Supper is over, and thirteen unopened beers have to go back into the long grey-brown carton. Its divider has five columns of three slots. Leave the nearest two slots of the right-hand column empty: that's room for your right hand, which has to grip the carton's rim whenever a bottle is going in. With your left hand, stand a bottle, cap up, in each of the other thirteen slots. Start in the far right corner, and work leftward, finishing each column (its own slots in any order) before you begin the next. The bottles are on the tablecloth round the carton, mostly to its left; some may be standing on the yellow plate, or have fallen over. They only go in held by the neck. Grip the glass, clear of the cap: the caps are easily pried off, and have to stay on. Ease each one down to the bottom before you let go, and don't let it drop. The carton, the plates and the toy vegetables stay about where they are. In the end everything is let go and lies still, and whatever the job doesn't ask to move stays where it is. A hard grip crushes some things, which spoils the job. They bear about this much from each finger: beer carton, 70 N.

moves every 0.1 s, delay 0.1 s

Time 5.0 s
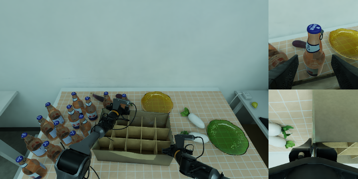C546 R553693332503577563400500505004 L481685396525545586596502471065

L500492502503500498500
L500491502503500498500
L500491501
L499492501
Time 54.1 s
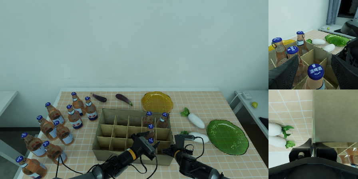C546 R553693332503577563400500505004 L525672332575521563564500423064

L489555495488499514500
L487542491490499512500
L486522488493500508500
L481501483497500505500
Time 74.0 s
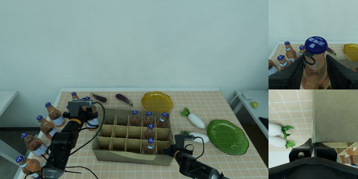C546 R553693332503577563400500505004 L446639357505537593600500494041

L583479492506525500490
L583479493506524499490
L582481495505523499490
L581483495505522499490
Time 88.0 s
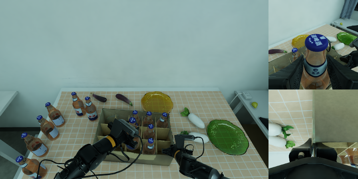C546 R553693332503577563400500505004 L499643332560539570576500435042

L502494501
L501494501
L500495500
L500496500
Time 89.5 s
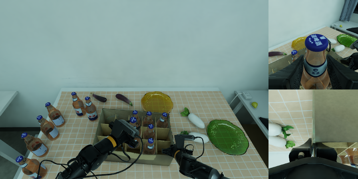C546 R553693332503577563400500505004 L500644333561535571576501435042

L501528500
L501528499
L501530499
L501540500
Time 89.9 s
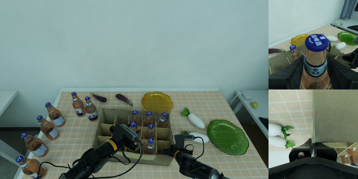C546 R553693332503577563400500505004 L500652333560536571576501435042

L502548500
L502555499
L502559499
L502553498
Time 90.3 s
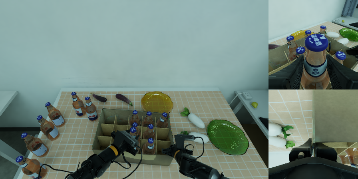C546 R553693332503577563400500505004 L500666334560536572577500436042

L502546498
L501535498
L500527498
L500521498
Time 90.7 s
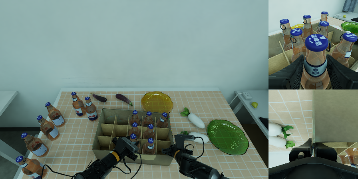C546 R553693332503577563400500505004 L501680334560537571576501435042

L499520497499500501490
L498518496
L498517495497500502490
L498514495497501502523
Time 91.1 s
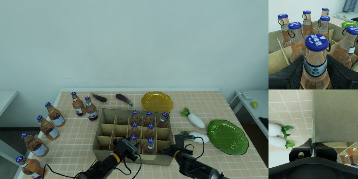C546 R553693332503577563400500505004 L501684334560536571576501436042

L498512495497501502523
L498510495498500501518
L494533491492500508500
L491551489487501513500
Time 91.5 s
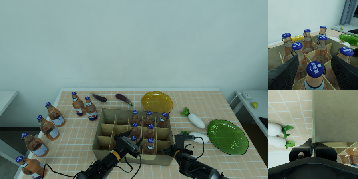C546 R553693332503577563400500505004 L503673336563521575576500436064

L491555488485501513500
L492552489485500512500
L489541487487500511500
L487525486491500509500
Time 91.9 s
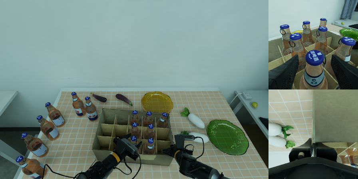C546 R553693332503577563400500505004 L502680334562530573576500435064

L483505481494500505500
L480491476497500503500
L474488481498498502500
L469491488498495503500
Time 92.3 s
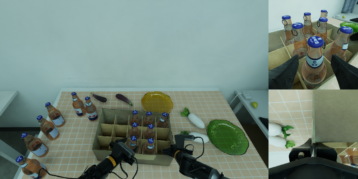C546 R553693332503577563400500505004 L496680328560535571576500435064

L456496503497488502500
L444500515497482502500
L436505530497476502500
L433508540497473502500
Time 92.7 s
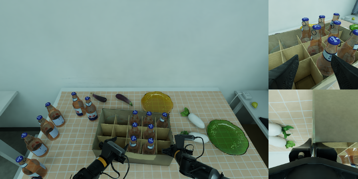C546 R553693332503577563400500505004 L482677331549536580585500448064

L439509551498475501500
L446507560499477501500
L450502565500479500500
L450498566501480500500
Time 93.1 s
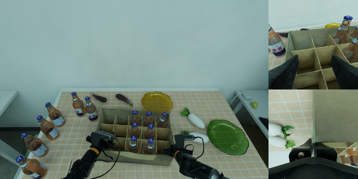C546 R553693332503577563400500505004 L462680348524539589597500474064

L446494564502481500500
L443494562501482500500
L442496560501484500500
L443498559500485499500
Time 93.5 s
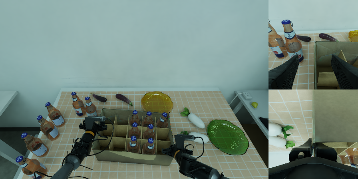C546 R553693332503577563400500505004 L444680370504538593600501496064

L452502553500488499500
L461504547500491500500
L475507533499495500500
L484508523499497500500
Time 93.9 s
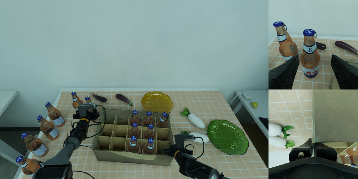C546 R553693332503577563400500505004 L429681387492537593600501509064

L492505512
L496502506
L498498502
L498497501
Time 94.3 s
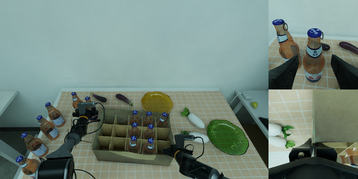C546 R553693332503577563400500505004 L427684391490538592599500511064

L498497502
L498497501
L498498501
hold
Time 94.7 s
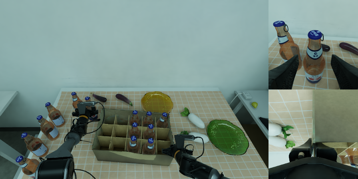C546 R553693332503577563400500505004 L427683392490537592599500511064

hold
hold
hold
hold
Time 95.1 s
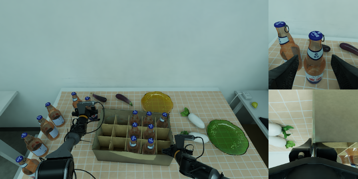C546 R553693332503577563400500505004 L426682392490537592599500511064

hold
hold
hold
L500502507
L499504513
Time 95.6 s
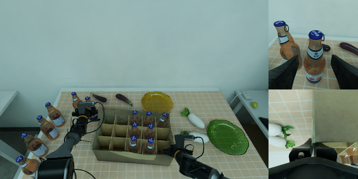C546 R553693332503577563400500505004 L426683392490537592599500511064

L498508520
L498510524
L498509522
L498507519
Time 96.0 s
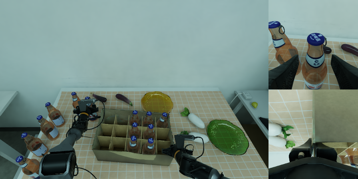C546 R553693332503577563400500505004 L426685398490537592599500511064

L499504512
L499502507
L500501503500500500460
L500501501500500500460
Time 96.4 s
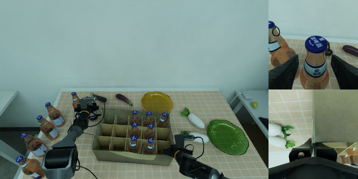C546 R553693332503577563400500505004 L425687402490538592599500511057

L500501500500500500460
L500501500500500500460
L500501500500500501460
L500501500500500500460
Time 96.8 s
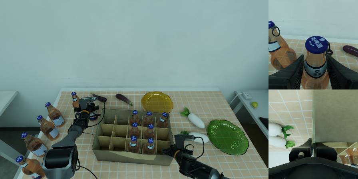C546 R553693332503577563400500505004 L425687403490538592599500511042

L501475504508500501490
L501449507517501502490
L501453507516501502490
L501456506515500502490
L501456506515500502490
L501456505514500502490
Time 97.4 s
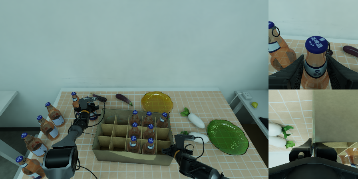C546 R553693332503577563400500505004 L425687403490537592599500511041

L501456505514501502490
L501456505514501502490
L505444506511501501490
L509431507507502501490
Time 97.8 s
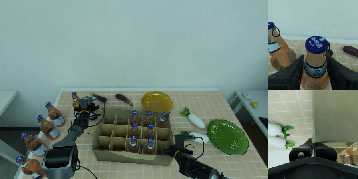C546 R553693332503577563400500505004 L425686403489537592599501511041

L517414513506503500490
L525401517507505500490
L537395518509507500490
L545397516509509499490
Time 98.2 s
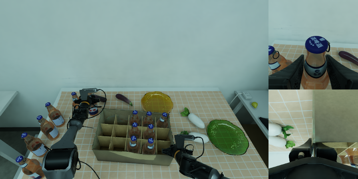C546 R553693332503577563400500505004 L430671408492540591600502508041

L555406507508510499490
L561417499507511499490
L565432484505512499490
L566442473505513498490
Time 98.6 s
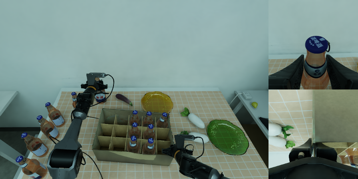C546 R553693332503577563400500505004 L447647412503537593600501496041

L562453457505513498490
L557455445506513498490
L549463435507513498490
L544472431506513498490
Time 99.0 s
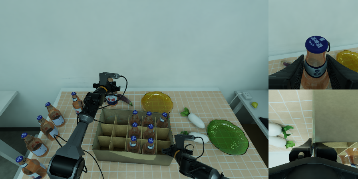C546 R553693332503577563400500505004 L469641400518540590598501480041

L534484438506511498490
L527493447505509498490
L516496466505506497490
L509496481506503497490
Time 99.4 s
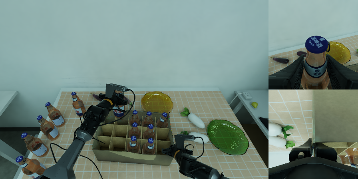C546 R553693332503577563400500505004 L481643379529543586595501468041

L503487492507501497490
L501479498508500497490
L500473499509500496490
L500471499509500496490
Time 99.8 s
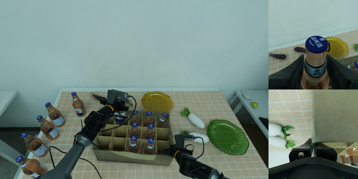C546 R553693332503577563400500505004 L482648376530545584594501466041

L500472499509500496490
L500474499508500497490
L500478499507500497490
L500484500504500498490
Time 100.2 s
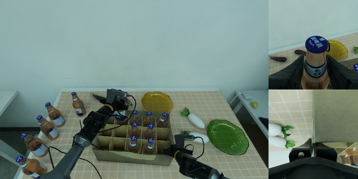C546 R553693332503577563400500505004 L482644376531540586594501466041

L501490500
L501494501
L500498500
hold
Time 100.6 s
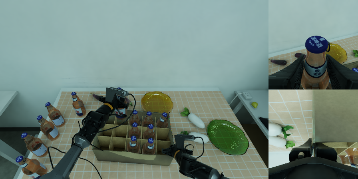C546 R553693332503577563400500505004 L482641376531537588594501466041

hold
hold
hold
hold
hold
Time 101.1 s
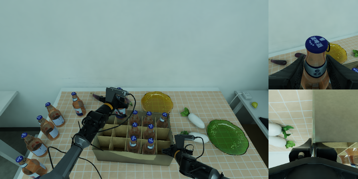C546 R553693332503577563400500505004 L482641376531537587594501466041

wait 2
L502502501
L503503501501501500490
L503509501
L503515502
L502522501
L502526501
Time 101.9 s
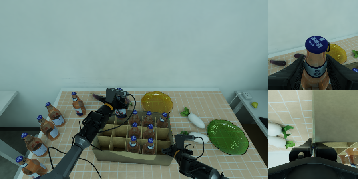C546 R553693332503577563400500505004 L482642376532536588594501466041

L502527501
L502525501
L502526501
L502529501
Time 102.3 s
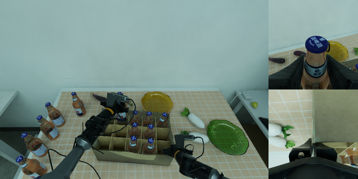C546 R553693332503577563400500505004 L482650376531537588594501466041

L502539502
L503549502
L503557503
L503561502
